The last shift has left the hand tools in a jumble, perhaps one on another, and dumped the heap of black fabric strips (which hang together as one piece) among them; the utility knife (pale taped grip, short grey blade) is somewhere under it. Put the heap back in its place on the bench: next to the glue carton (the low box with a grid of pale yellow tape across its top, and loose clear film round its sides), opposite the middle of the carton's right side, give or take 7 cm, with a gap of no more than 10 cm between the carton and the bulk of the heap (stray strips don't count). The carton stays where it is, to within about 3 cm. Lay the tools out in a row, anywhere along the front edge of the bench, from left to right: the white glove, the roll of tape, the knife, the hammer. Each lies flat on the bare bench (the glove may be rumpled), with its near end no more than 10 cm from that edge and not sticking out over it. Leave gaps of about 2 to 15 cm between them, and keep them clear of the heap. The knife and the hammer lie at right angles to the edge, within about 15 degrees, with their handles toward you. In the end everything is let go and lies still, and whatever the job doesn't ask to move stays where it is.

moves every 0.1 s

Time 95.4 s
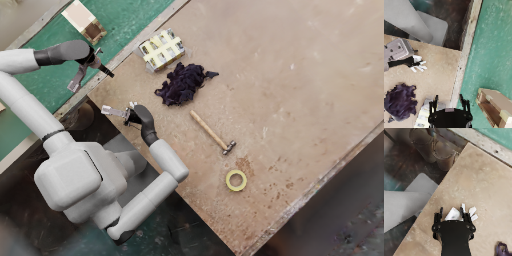C587 R412856289460591510523500597056e484769223 L397815341499600500417500555069e323731321

R500501499500501501507
hold
hold
hold
hold
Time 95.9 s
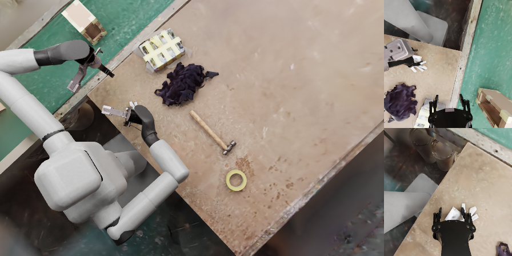C587 R412856289459591510524500597062e485769222 L397815341499600500417500555069e323731321

R499494500
R500488500
R501484501
R502488501
R501488501500500499492
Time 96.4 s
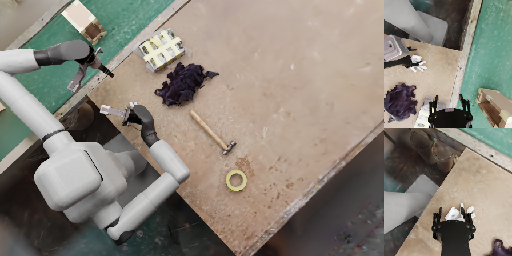C587 R412851289459591510524500597062e486767222 L397815341499600500417500555069e323731321

R501487500499500499492
R501484501500500500494e503500497
R501488501e502503496
R499495499
R500499499
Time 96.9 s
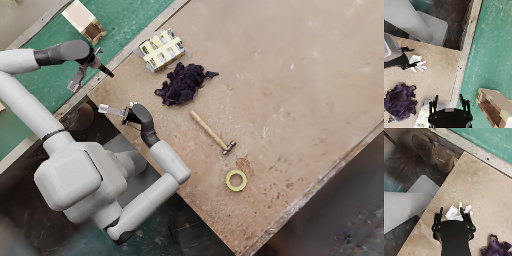C587 R412846289459591510524500597056e487766221 L397815341499600500417500555069e323731321

hold
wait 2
R527508501498502496500e505494497
R598522502493510486500e517481489
R686526495487521474500e529464477
R639513496491517481500e521472483
